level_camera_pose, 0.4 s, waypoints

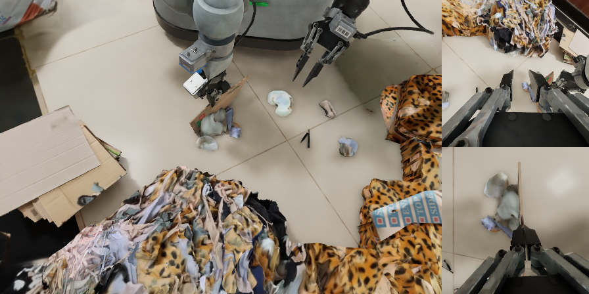R -7 670 434, -4 100 -5, -71 1 70, 3. L 190 503 393, -46 63 -62, -89 -31 35, 25. Camera 752, 2 91 41, 100 -3 0
R498668358496600495429501570003 L547626348454563438411469535025

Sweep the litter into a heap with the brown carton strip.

R496664359500600491427506568000 L546626348450564442413465535024
